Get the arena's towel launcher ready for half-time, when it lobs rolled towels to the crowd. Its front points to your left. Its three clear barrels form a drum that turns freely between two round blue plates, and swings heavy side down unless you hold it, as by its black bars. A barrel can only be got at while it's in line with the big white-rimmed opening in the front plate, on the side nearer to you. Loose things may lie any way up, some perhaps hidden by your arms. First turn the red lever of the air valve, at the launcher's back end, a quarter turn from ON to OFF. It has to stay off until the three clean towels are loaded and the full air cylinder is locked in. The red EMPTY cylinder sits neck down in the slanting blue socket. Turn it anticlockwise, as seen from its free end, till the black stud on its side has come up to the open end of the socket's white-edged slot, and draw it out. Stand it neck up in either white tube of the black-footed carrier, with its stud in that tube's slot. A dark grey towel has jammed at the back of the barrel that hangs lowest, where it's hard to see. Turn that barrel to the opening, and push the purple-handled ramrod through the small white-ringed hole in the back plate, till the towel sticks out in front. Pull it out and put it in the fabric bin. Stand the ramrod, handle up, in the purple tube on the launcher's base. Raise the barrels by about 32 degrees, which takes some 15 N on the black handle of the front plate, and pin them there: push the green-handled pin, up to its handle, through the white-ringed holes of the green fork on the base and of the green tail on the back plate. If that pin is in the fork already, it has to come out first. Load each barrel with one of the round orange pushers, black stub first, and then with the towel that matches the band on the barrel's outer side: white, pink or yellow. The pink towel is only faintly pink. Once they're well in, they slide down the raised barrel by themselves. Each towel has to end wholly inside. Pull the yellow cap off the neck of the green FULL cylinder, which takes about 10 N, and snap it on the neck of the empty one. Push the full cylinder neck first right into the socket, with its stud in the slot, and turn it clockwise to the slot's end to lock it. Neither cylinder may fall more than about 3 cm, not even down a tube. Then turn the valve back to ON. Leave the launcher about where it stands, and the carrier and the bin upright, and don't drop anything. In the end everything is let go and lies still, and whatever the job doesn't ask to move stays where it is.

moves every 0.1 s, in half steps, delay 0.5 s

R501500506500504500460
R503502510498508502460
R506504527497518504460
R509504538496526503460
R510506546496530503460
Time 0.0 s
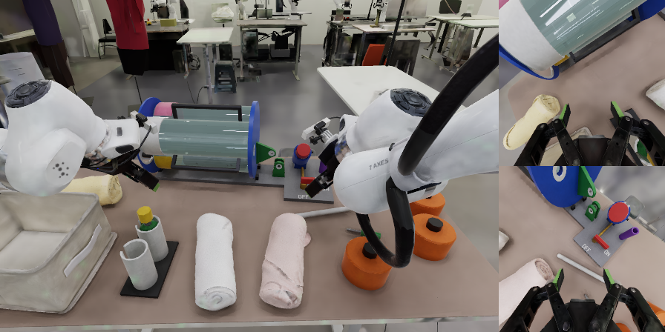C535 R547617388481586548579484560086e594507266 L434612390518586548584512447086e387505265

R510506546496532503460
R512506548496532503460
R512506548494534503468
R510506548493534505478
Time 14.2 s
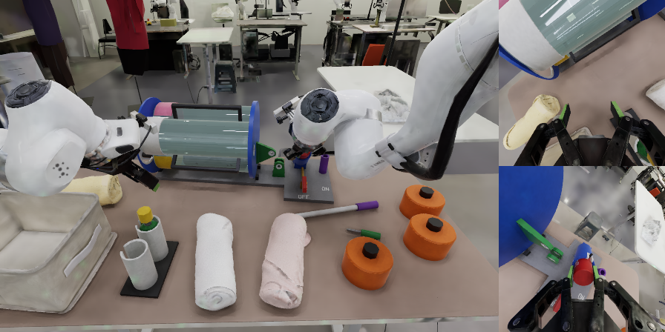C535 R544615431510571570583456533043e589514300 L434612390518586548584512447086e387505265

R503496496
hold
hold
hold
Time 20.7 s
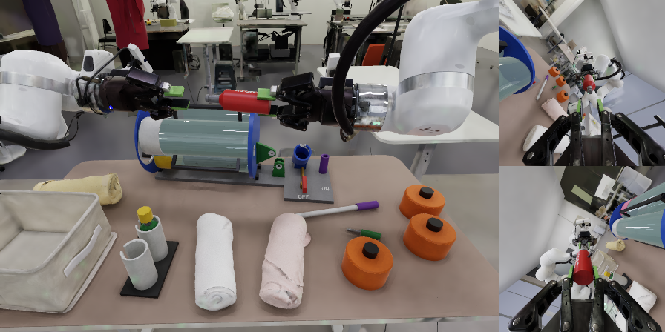C535 R506553377402500520509590543043e620511266 L470553384598500479491411455034e387507290

L531496494
L523498495500498502500
L523498495
L531500492501500504500
L519500496
L512500498
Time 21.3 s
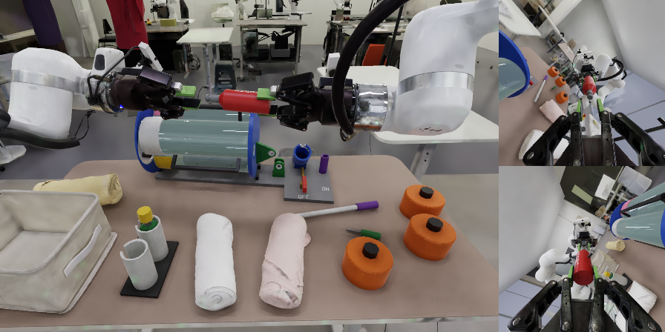C535 R506553377402500520509590543043e620511266 L477552383598502478491411454034e387507289

L513500496
L517500496
L514500498
L510500497
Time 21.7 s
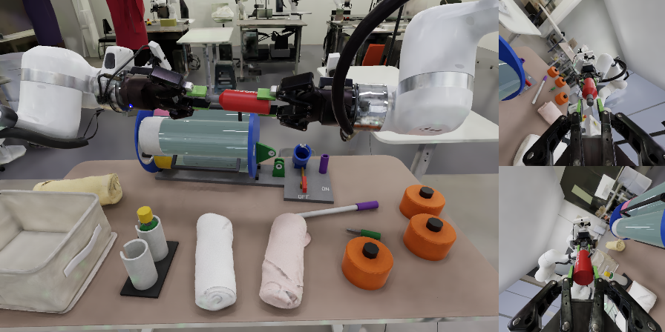C535 R506553377402500520509590543043e620511266 L482552382598503479493411454034e388507289

L512502498
L512502498
L508502499500500500465
L502500500500500500465
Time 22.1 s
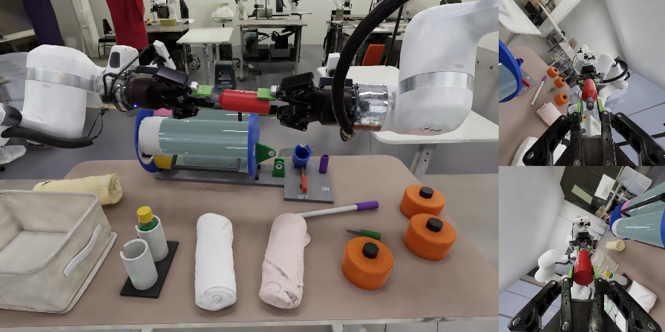C535 R506553377402500520509590543043e620511266 L485552382598503478493411454034e388507289

L498500500500500500468
L498500500500500500478
L498500500500500500483
L498500500500500500483
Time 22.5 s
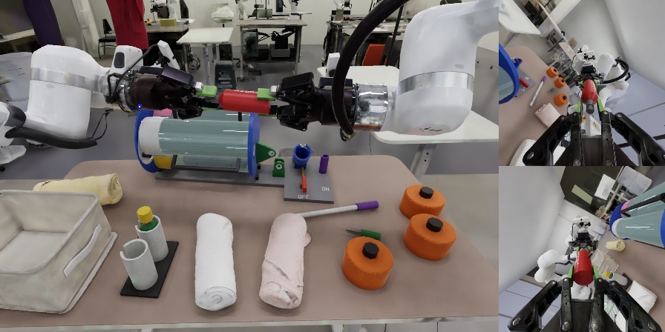C535 R506553377402500520509590543043e620511266 L487552381598503478493411454033e389507289

L498500500500500500483
hold
hold
hold
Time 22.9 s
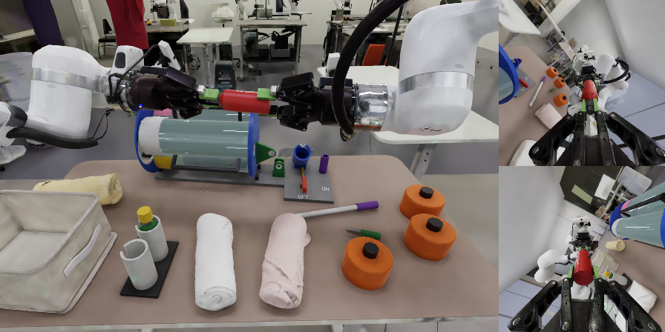C535 R506553377402501520509590543043e620511266 L487552381598503478493411454017e389507289

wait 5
R502500500500500500522
R502500500500500500522
R502500500500500500522
R500500498500500500515 L502498498
R498502498500500500505 L506498497
hold
hold
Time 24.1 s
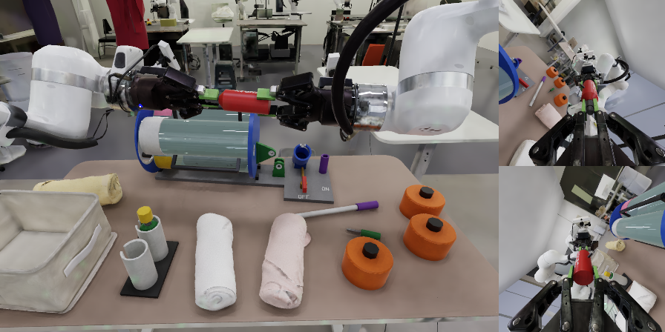C535 R506553377402500520509590543046e620511266 L487552381598504478493411454017e389507289

hold
hold
hold
hold
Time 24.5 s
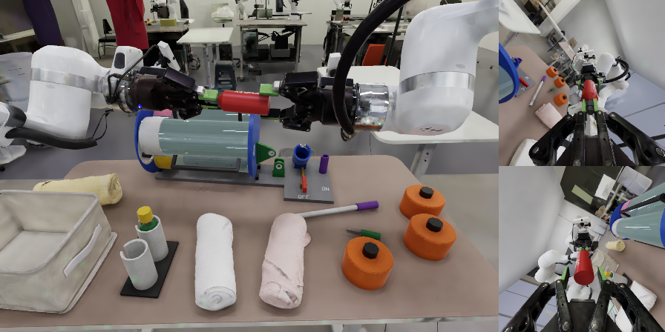C535 R506553377402500520509590543065e621512265 L487552381598504478493411454017e389507289

hold
R510500497
R521500495
R548500488
R567502485
R554500487
R550502487
R552504487
R565500485
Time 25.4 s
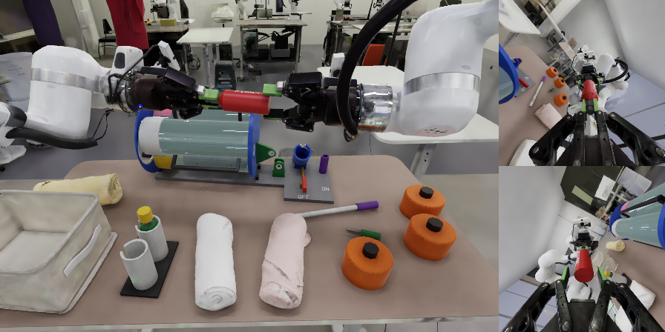C535 R509553376402500521509590543065e622512264 L487552381598503478493411454017e389507289

R556498485
R538502489
R529502492
R527502492
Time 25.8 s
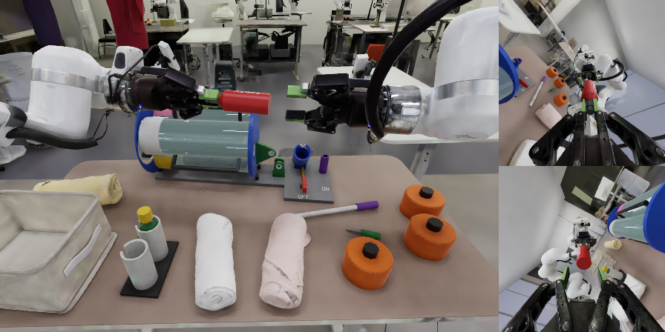C535 R520553374402500521510590543065e628515257 L487552381598503478493411454017e389507289

R523502493
R517502494
R508500497
R511500495
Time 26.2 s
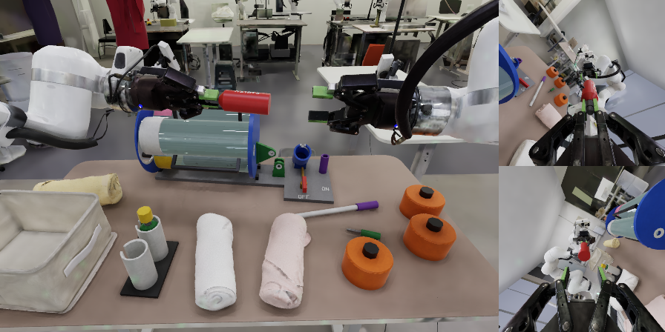C535 R531552372402500521509590543065e632518251 L487552381598503478493411454017e389507289

R515502496
R519502494
R515502494
R506502497
